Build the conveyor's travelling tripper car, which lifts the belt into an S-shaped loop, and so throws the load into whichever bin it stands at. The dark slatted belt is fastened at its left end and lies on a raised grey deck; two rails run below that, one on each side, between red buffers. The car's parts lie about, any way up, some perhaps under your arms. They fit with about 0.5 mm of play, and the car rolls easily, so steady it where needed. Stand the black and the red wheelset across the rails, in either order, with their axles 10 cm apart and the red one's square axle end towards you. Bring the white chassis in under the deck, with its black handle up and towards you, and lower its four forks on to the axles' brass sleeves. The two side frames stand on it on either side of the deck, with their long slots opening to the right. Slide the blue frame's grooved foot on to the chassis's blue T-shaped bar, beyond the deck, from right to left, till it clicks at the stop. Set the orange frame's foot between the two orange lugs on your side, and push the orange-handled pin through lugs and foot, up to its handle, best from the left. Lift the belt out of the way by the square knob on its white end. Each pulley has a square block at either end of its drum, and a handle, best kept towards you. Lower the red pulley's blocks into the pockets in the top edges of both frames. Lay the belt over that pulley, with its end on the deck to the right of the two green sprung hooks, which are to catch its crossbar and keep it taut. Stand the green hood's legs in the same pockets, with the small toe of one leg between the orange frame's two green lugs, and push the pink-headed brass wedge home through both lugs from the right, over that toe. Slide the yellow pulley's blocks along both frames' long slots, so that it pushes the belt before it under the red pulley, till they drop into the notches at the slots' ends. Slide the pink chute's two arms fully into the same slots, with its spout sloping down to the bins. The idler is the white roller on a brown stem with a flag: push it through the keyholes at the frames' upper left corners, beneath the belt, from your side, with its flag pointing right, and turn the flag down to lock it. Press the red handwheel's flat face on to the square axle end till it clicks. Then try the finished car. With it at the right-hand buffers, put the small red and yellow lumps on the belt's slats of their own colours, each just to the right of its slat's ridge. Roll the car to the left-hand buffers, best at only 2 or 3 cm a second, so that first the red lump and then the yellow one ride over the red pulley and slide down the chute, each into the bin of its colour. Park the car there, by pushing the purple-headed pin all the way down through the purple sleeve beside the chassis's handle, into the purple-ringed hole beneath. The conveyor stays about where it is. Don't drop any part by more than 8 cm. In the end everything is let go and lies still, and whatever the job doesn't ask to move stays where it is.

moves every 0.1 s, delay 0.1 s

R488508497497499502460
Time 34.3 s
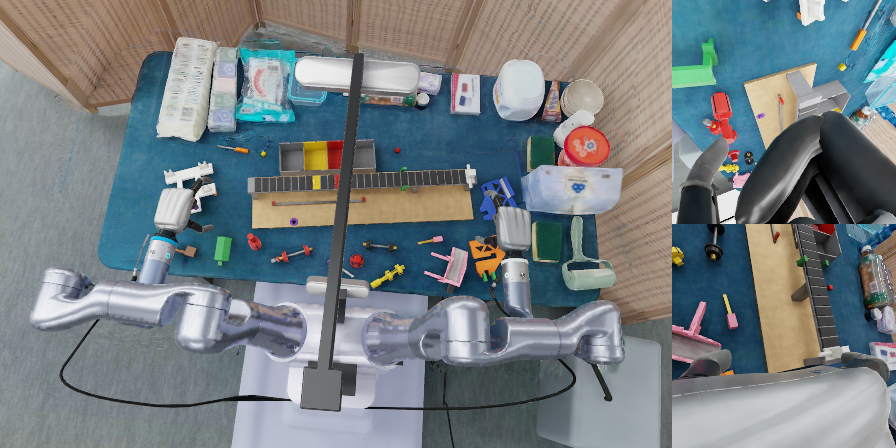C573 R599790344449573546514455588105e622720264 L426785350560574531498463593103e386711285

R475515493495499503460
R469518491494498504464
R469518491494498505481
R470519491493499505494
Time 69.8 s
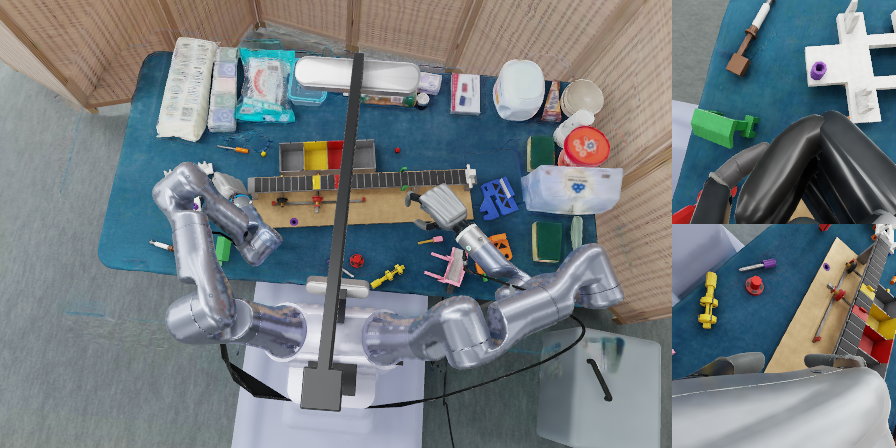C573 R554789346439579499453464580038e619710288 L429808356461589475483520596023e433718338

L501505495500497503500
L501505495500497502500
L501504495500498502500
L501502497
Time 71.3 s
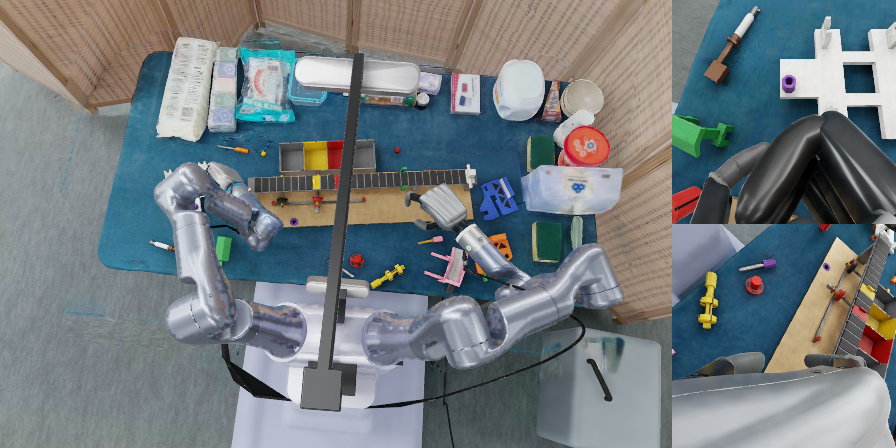C573 R554789346439579499453464580038e619710288 L424810366458587473478519596024e433717337

L482501530
L487501521
L490508508
L490514501
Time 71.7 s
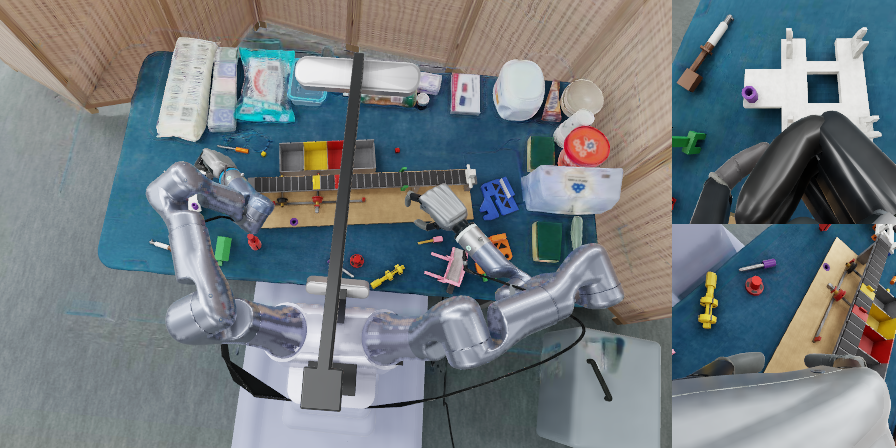C573 R554789346439579499453464580038e619710288 L419811375458587473477518596024e430716337

L491515497
L493511498
L495509498
L495508497
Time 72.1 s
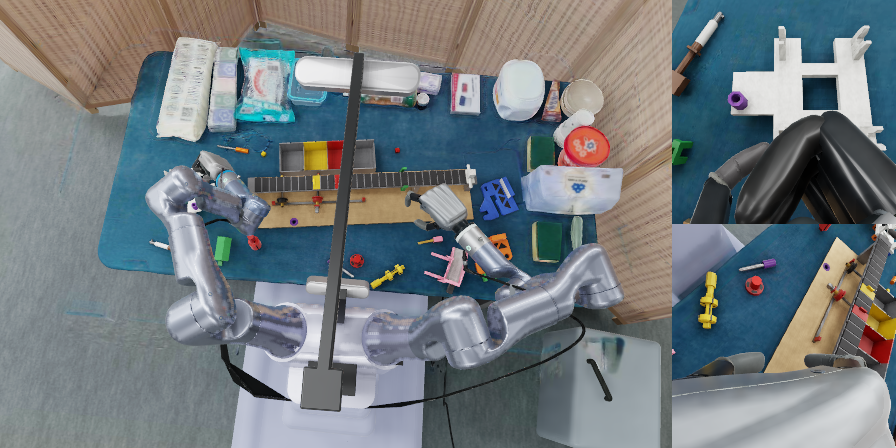C573 R554789346439579499453464580039e619710288 L416816375458587473477518596024e429719336

L496508496
L496507497
L497507497
L497506498500499500484
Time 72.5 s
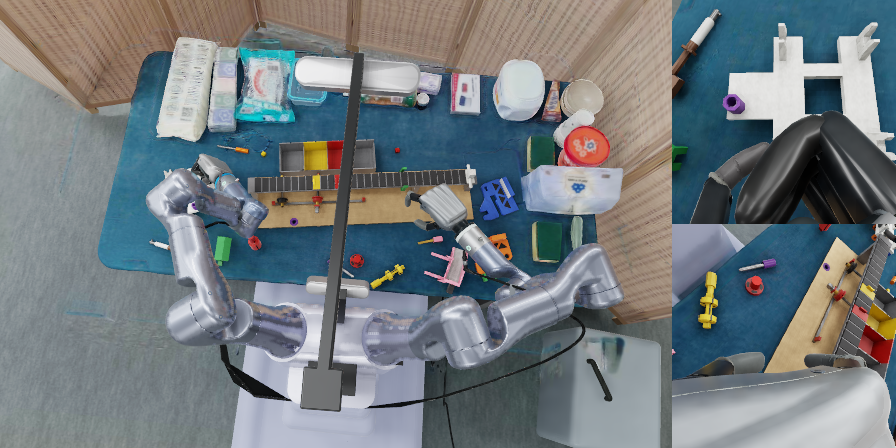C573 R554789346439579499453464580039e619710288 L414819374458587473477518596024e429721336

L497505497500499500484
L498503498500500500483
L498502499499500500491
L498501499
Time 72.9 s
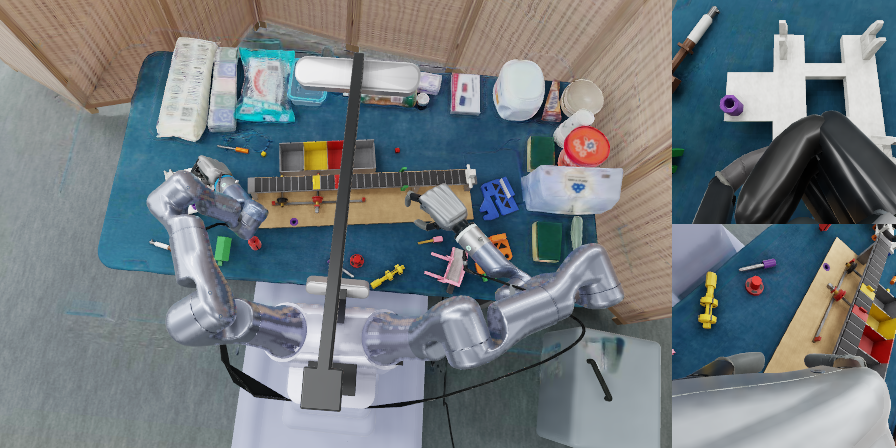C573 R554789346439579499453464580039e619710288 L414820374459587473477518596007e429722335

hold
hold
hold
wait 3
R486495499505494499488 L500486499501501500497
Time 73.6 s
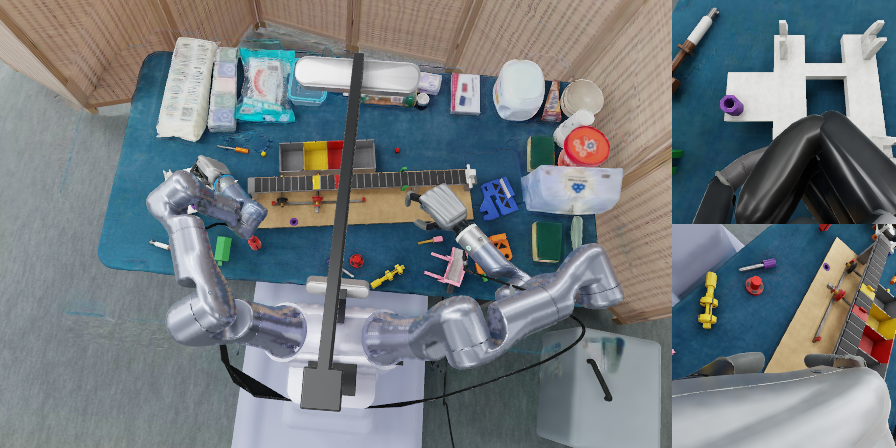C573 R554789346439579499453464580039e619711288 L413820374459587473477519595007e428721335

R471491497509488499488 L499472498502501499497
R477493498506491500494 L498476503
R481494499506492500500 L496475502507503497497
R476493498508489499500 L495469497511506493497
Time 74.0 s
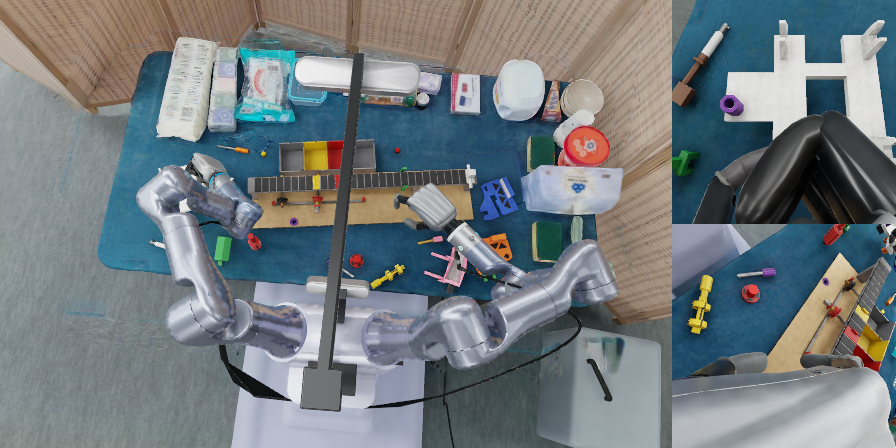C573 R546787345440580499443458571031e618712291 L413813373460589476478517596007e425715335

R477492498507490499500 L489471496509504496497
R476492498507490499500 L488473494509505495498
R471491498509487499500 L490469495513507492498
R478493498507490499500 L487476495509504496498
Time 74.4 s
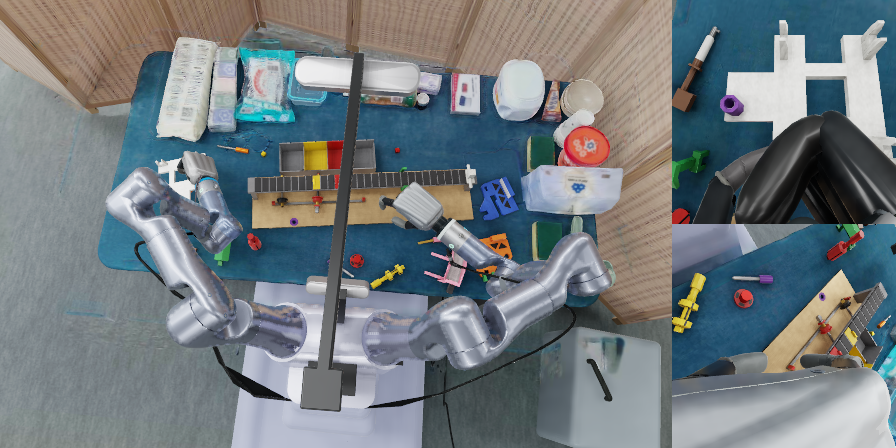C573 R537784344441581498433453557031e616713295 L411801372469595493488504599007e415708330

R478493499507491499500 L490478494508504495498
R471492497509488499500 L493472495513507491498
R464489496511484499500 L488471492513507490498
R465489497511484499500 L490477490511506489498
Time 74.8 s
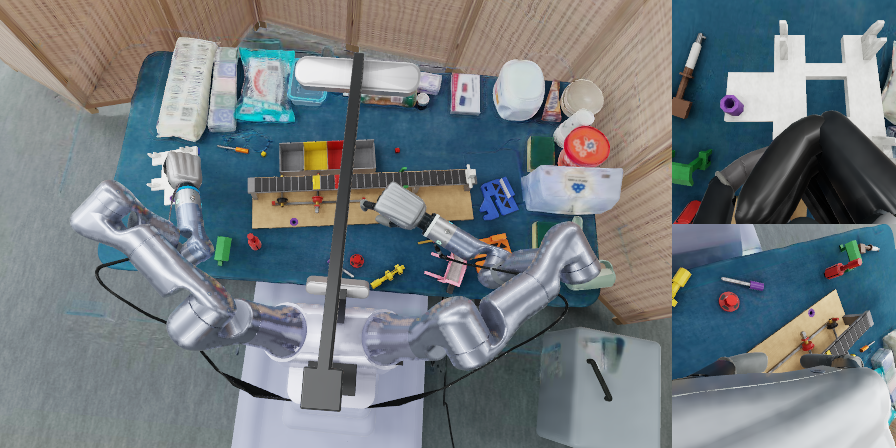C573 R526780343443582499424448539031e612715301 L408791369481598510496489599007e404702320

R464490497510485499500 L493482491510506488498
R464492496510485499500 L495487490510507487498
R478496498507491499500 L495493494506504493498
R484506499503496499500 L496496495505504493498
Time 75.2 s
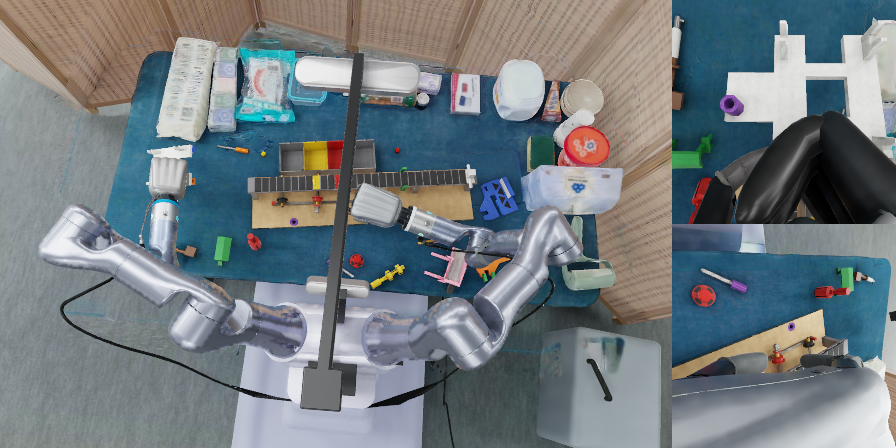C573 R512777342445583499418446516031e606716309 L407785366502597524501476597007e396698309

R482515499502497499500 L503493496507506486498
R486510499 L500496492507507486498
R495503499 L501498492507507486498
L503500493507507485498
